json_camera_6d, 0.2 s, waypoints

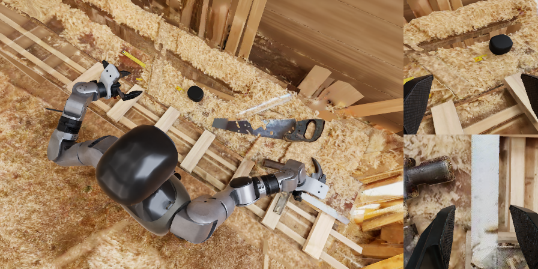R 356 206 883, 42 57 71, -52 79 -33, 49. L -233 -179 857, 72 -32 61, 56 80 -24, 81. Camera 952, 0 -28 -96
{"right": {"position": [0.356, 0.206, 0.883], "rotation": [0.743, 0.228, -0.629, -0.518, 0.790, -0.326], "gripper": 0.049}, "left": {"position": [-0.233, -0.179, 0.857], "rotation": [0.408, -0.513, -0.755, 0.555, 0.796, -0.240], "gripper": 0.081}}

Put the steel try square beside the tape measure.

{"right": {"position": [0.355, 0.211, 0.890], "rotation": [0.742, 0.227, -0.631, -0.520, 0.788, -0.328], "gripper": 0.050}, "left": {"position": [-0.233, -0.179, 0.857], "rotation": [0.409, -0.514, -0.754, 0.556, 0.795, -0.240], "gripper": 0.082}}
